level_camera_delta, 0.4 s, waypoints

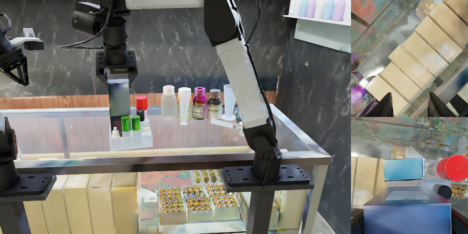R -163 221 770, -8 91 40, 98 0 19, 61. L -428 206 758, 24 93 28, 74 1 -67, 33. Camera 409, 0 39 92, 100 0 0

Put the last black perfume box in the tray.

R499510501501500500498 L500500500500500500499
